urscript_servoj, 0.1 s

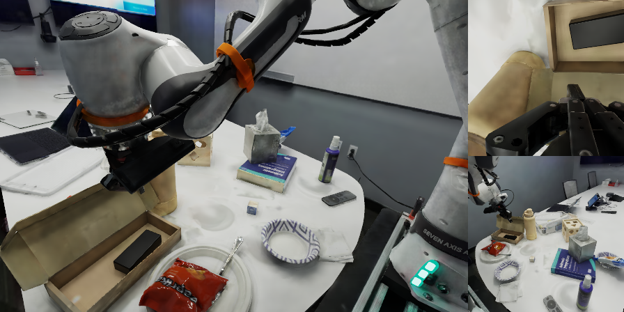R joints 7 33 42 -106 -55 124 68, 515 401 176, 31 -20 -93, -13 96 -25, 0. Camera 71 564 489, 62 -65 -45, -70 -72 7
servoj([0.1200, 0.5724, 0.7346, -1.8531, -0.9673, 2.1633, 1.1901])
rq_move(255)

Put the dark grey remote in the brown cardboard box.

servoj([-0.0184, 0.4257, 0.7397, -2.0699, -0.8468, 2.2211, 1.3171])
rq_move(212)
